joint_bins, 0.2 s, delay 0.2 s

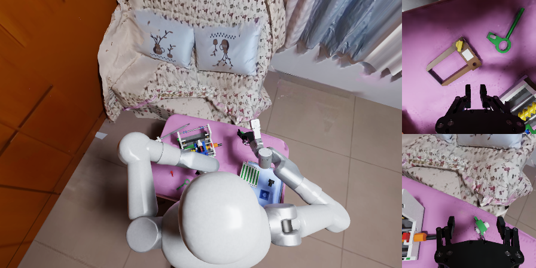R joints 9 60 -31 -125 76 29 -43, 467 -236 228, 82 10 -57, 13 -99 1, 69. L joints -96 6 127 -107 14 -23 -59, 240 32 103, -4 12 -99, 56 82 8, 15. Camera 46 33 1262, 37 -1 -93, -7 -100 -2

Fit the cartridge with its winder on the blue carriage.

128 128 128 128 128 128 128 255 130 127 128 128 127 118 130 57
